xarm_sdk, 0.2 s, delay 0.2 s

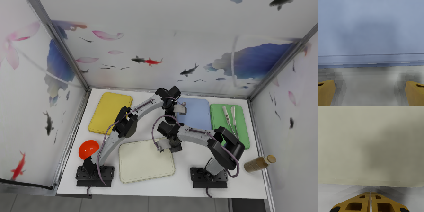R 147 -119 21, -1 -1 -100, 97 22 -1, 0. L 348 -130 30, -6 -38 -92, -100 8 3, 74. Camera -136 -27 979, 51 0 -86, 1 -100 1
right.set_servo_cartesian([146.9, -119.3, 21.2, -179.6, 0.5, 102.9])
right.set_gripper_position(0)
left.set_servo_cartesian([347.9, -130.3, 30.4, 178.0, -22.4, -93.9])
left.set_gripper_position(666)

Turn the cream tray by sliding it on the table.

right.set_servo_cartesian([133.7, -118.4, 56.8, -179.8, 0.1, 96.8])
left.set_servo_cartesian([299.2, -34.2, 59.6, 179.9, -13.4, -113.6])
left.set_gripper_position(0)
